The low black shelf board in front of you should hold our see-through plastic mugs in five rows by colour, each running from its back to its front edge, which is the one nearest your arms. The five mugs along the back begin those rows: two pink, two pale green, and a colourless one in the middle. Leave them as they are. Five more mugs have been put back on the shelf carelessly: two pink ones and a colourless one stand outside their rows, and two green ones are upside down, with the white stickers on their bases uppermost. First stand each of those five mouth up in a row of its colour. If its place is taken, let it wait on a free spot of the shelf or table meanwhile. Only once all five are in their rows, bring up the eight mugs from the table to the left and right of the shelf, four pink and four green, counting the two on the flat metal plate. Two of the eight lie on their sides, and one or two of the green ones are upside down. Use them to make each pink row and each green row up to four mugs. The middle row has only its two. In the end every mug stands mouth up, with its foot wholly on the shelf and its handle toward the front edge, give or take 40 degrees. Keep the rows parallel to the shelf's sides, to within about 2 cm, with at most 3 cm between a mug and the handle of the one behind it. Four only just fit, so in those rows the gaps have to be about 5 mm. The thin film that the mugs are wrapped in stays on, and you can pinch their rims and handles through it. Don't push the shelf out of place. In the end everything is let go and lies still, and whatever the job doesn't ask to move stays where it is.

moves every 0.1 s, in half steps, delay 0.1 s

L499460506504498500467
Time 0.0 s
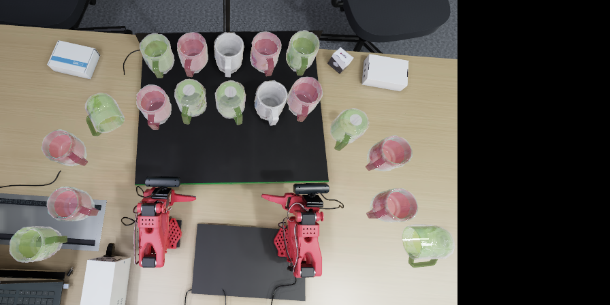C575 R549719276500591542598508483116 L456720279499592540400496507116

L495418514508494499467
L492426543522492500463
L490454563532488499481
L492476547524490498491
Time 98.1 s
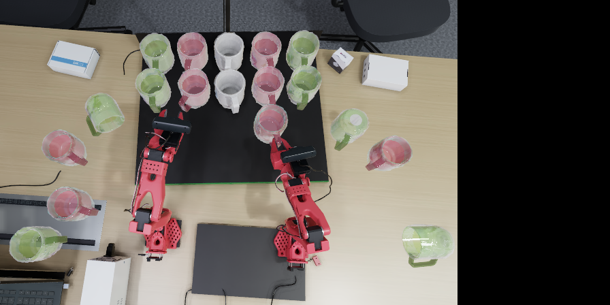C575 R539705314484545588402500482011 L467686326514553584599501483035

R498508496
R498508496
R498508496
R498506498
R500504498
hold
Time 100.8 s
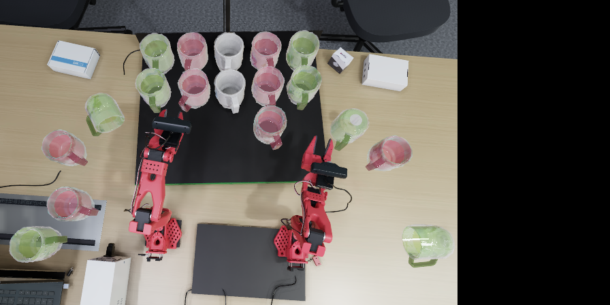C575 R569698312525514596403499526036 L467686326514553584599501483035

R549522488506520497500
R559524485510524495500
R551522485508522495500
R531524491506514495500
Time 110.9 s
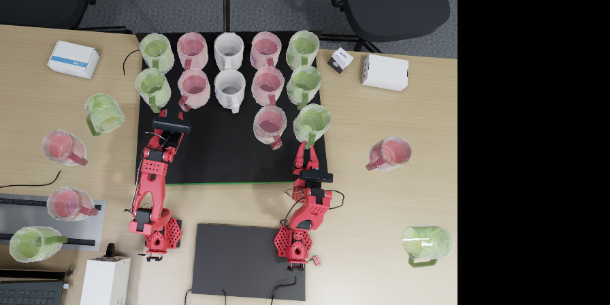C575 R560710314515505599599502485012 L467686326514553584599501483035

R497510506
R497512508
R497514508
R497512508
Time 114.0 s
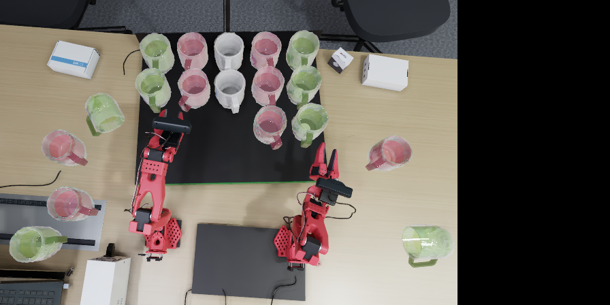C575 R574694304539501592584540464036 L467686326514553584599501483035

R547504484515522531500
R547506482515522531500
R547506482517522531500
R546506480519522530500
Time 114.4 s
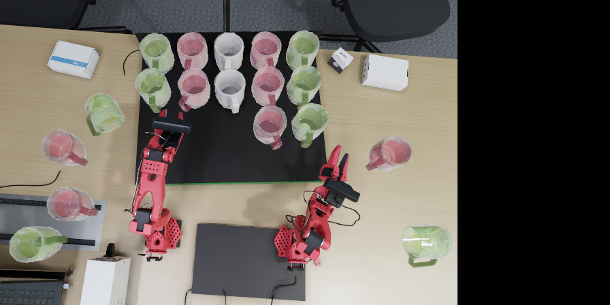C575 R583695301552501586567561458036 L467686326514553584599501483035

R546506478519522530500
R544506476519522528500
R544504474520522526500
R544506472522522526500
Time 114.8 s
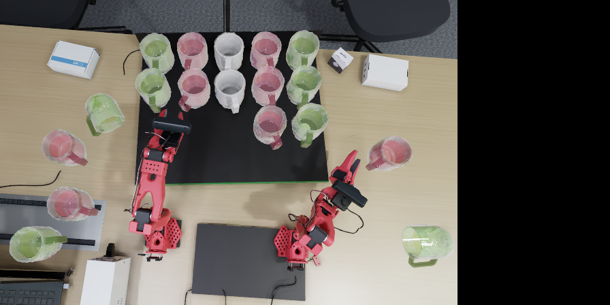C575 R592695297563501577547579460036 L467686326514553584599501483035

R541506470525522528500
R541506468524522526500
R541506466524522524500
R539508464524522524500
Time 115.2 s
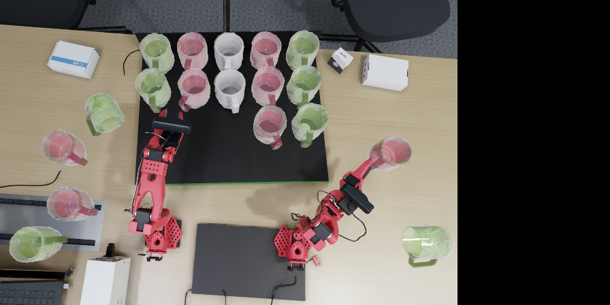C575 R600696292574501568527591470036 L467686326514553584599501483035

R539506464526522524500
R537506463528522522500
R536506459528522520500
R534506459528522522500
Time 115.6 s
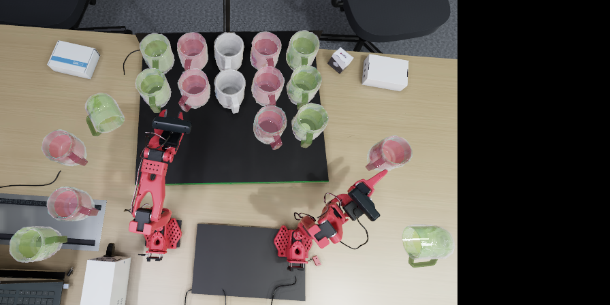C575 R607696285582500557509599486036 L467686326514553584599501483035

R534506457530522519500
R532508455530522519500
R530510453530522517500
R528508453531522515500
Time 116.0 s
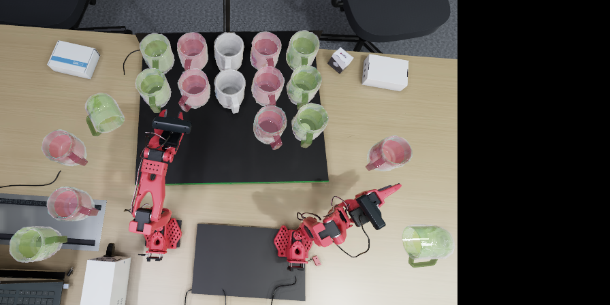C575 R614697277589500545496600507036 L467686326514553584599501483035

R528508451531522515500
R526508449533522513500
R524508450533522513496
R521508448533522513500
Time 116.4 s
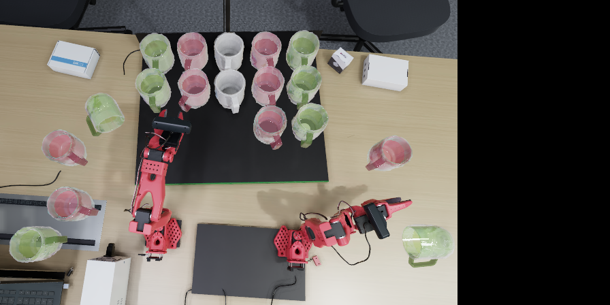C575 R619697268595500531490595531036 L467686326514553584599501483035

R519508446533522511500
R517510446533522509500
R515510446535522507500
R515510444535522507500
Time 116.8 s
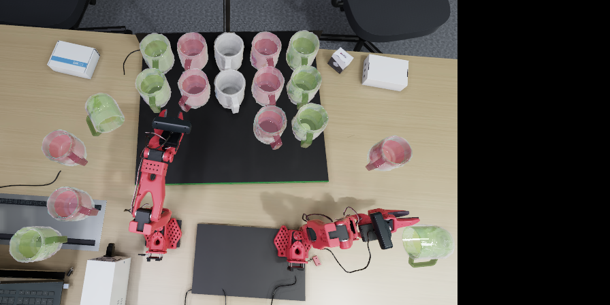C575 R623698258598500518491584553033 L467686326514553584599501483035

R513508443535522505500
R509508443535522505500
R507510441534522503500
R507510441534522503500
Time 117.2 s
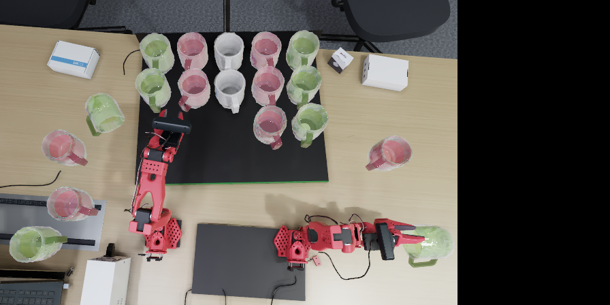C575 R626699248600499503498568573033 L467686326514553584599501483035

R503530442536522501500
R501542446532520499500
R499534464520514500500
R498528476514508499500
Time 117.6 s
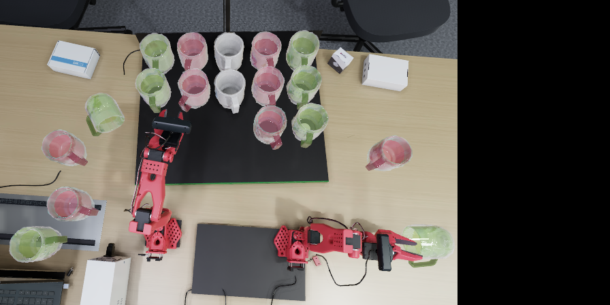C575 R627704238600500490508551586033 L467686326514553584599501483035

R498534480512508501500
R498534480510508501500
R499526484508506499500
R497524486508506501500
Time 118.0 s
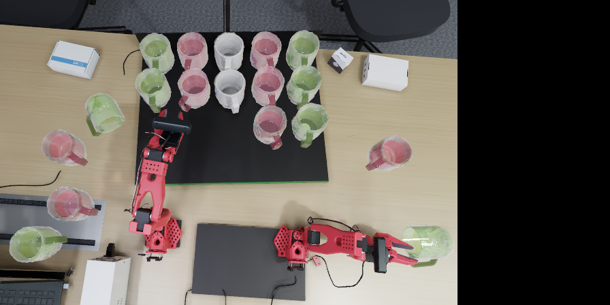C575 R627710235599499487512545588033 L467686326514553584599501483035

R497518486508506501500
R497518486506506501500
R497518488506504501500
R499518488506504501500
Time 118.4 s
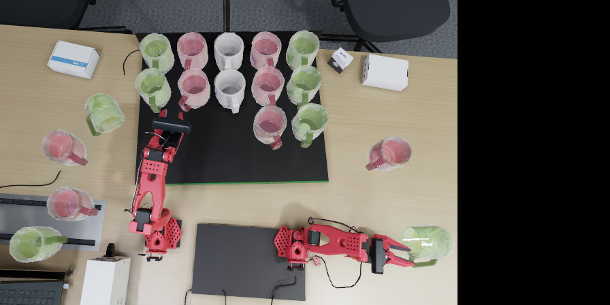C575 R627713233599500485514543589033 L467686326514553584599501483035

R499514486506504501500
R497510490506504501500
R495506492
R497504494
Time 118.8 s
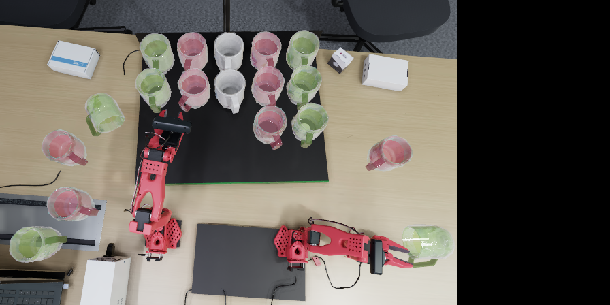C575 R627715232599500484515541590033 L467686326514553584599501483035

R497504494
R497506494
R497506492
R498504496
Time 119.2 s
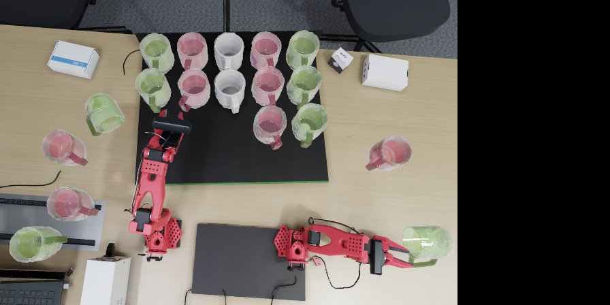C575 R627715232599500483515540590033 L467686326514553584599501483035

hold
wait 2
R520500500500498500500
R540502502
R551498505500496498500
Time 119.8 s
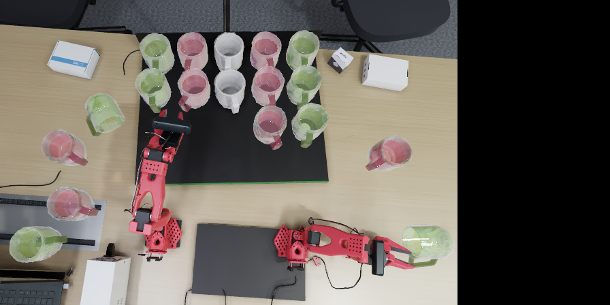C575 R628715232599499483516540590033 L467686326514553584599501483035

R551498505500496498500
R551498507500494498500
R553498507
R531498507
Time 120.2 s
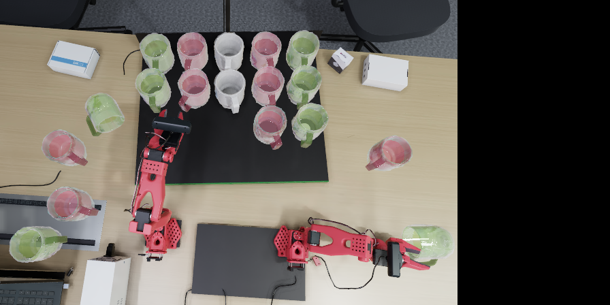C575 R640715231599499485514540591033 L467686326514553584599501483035

R509496507
R499496494500502500468
R496492480500506500468
R497496486500504502479
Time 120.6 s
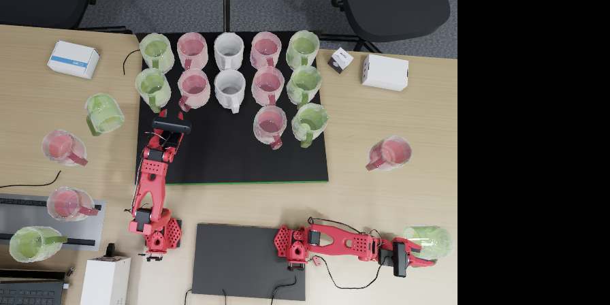C575 R642714231599498485515540591014 L467686326514553584599501483035

R500500496
R498474500
R494452501
R492436503
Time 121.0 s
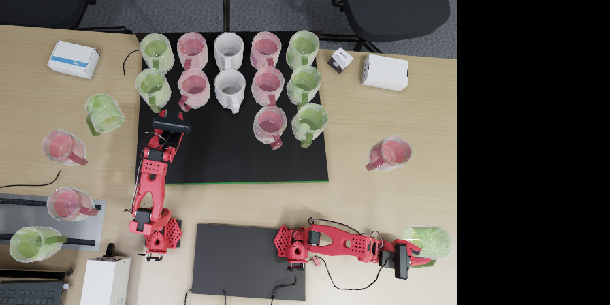C575 R642714230599502484514539591005 L467686326514553584599501483035

R494432503
R496456500
R500482502
R500494502
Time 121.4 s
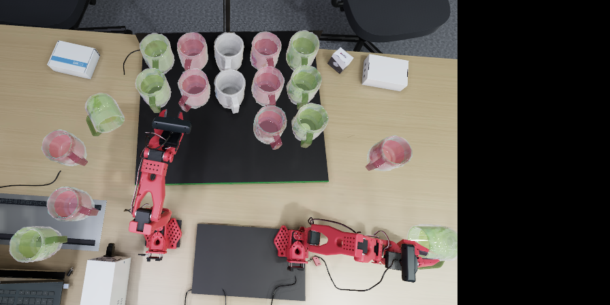C575 R640704230599503484514539591005 L467686326514553584599501483035

R500492500
R500490500
R500490500
R500492500
R500494500
R500494500
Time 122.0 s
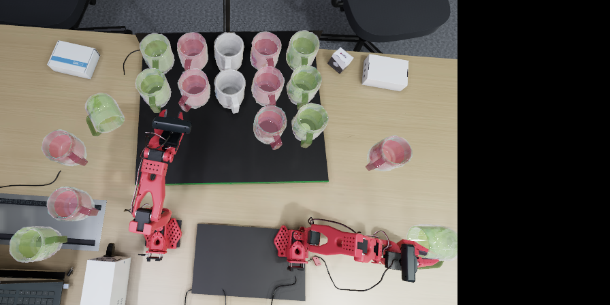C575 R640704230599503484514539591005 L467686326514553584599501483035

hold
hold
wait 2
R495490529507492505497
R487482557513484513497
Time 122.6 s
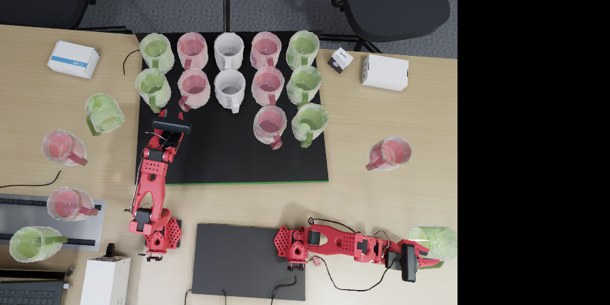C575 R640703230599504484513539591005 L467686326514553584599501483035

R487484561513482515497
R483488560514482519497
R475484560518482520497
R481484554513484515497
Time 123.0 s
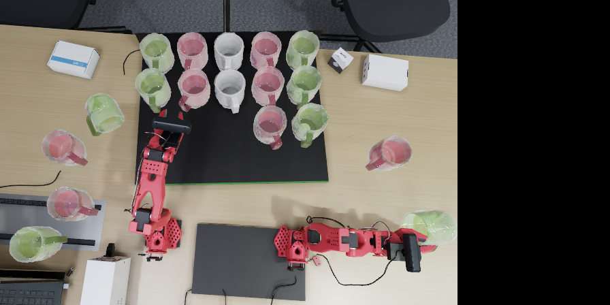C575 R636699241599515496499531595005 L467686326514553584599501483035

R477488552512484519497
R471486557514484523497
R475482552511484515497
R472486549510486519497
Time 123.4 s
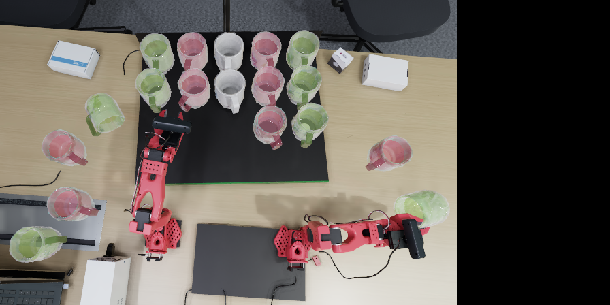C575 R631695252596527509485521597005 L467686326514553584599501483035

R465482553512484525497
R470480549510486517497
R470476543509488515497
R460474548510486523497
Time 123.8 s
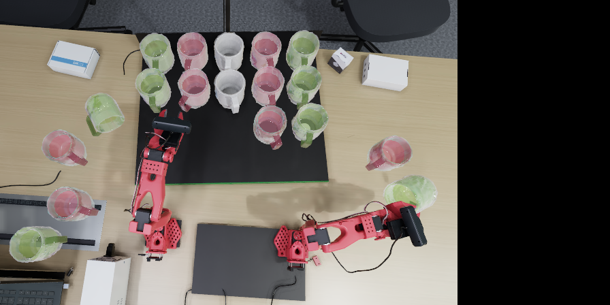C575 R625693260590539519474513596005 L467686326514553584599501483035

R468476543508486517497
R465480539508488517497
R452484545508486525497
R461484538506488518497
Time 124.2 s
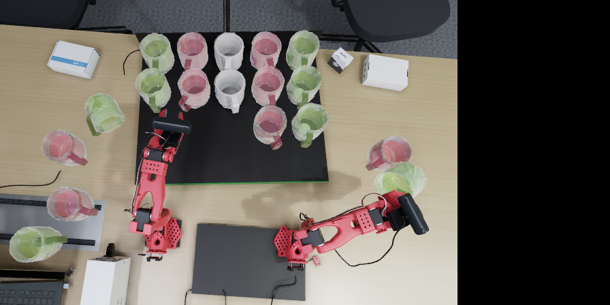C575 R616689270579554530464501593005 L467686326514553584599501483035

R461494530504490520497
R445498535503488528497
R459496530502488520497
R458504524500490518497
